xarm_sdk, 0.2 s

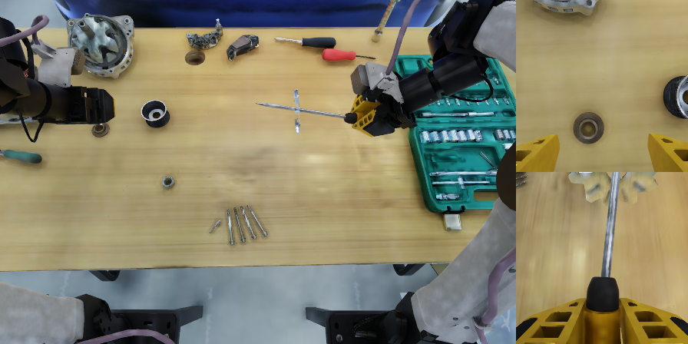R 369 -195 98, -1 66 -75, 100 3 1, 22. L 402 329 77, 49 -6 -87, -1 -100 6, 65. Camera 64 -3 550, 40 -1 -92, 0 -100 1
right.set_servo_cartesian([369.2, -195.1, 97.9, 179.5, -41.3, 92.0])
right.set_gripper_position(196)
left.set_servo_cartesian([402.2, 328.8, 77.1, 175.9, -29.4, 1.5])
left.set_gripper_position(584)

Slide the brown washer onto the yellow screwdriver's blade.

right.set_servo_cartesian([369.1, -195.2, 97.7, 179.5, -41.3, 92.0])
right.set_gripper_position(0)
left.set_servo_cartesian([400.0, 343.1, 78.3, 180.2, -30.1, -0.6])
left.set_gripper_position(581)
